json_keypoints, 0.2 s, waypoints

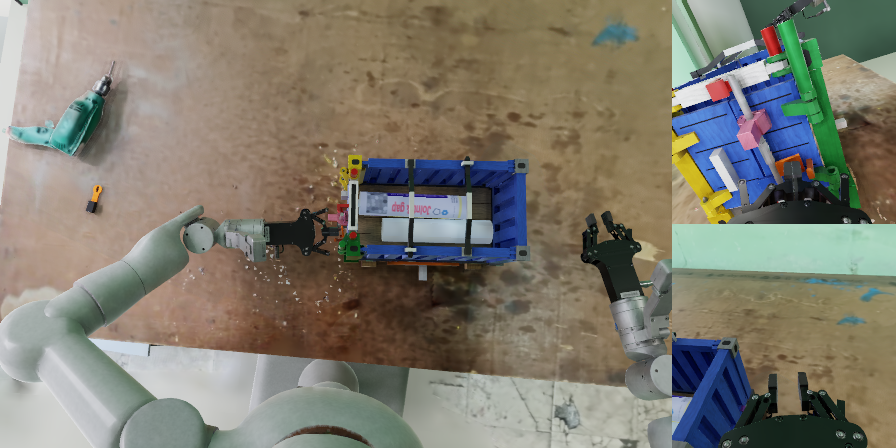R 442 -386 258, 92 30 -26, 30 -95 -2, 20. L 371 54 105, 19 -98 1, -95 -18 -27, 0. Camera 265 32 1150, 12 2 -99, 16 -99 0
{"right": {"points": [331.8, -421.6, 289.7, 436.0, -367.1, 258.5, 448.1, -405.2, 257.7]}, "left": {"points": [348.5, 171.9, 103.3, 361.6, 52.2, 102.0, 380.5, 55.9, 107.3]}}

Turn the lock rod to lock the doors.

{"right": {"points": [331.5, -420.7, 289.4, 436.1, -367.4, 257.7, 447.8, -405.3, 257.3]}, "left": {"points": [350.0, 172.2, 102.9, 362.8, 52.4, 102.6, 381.7, 56.1, 107.9]}}
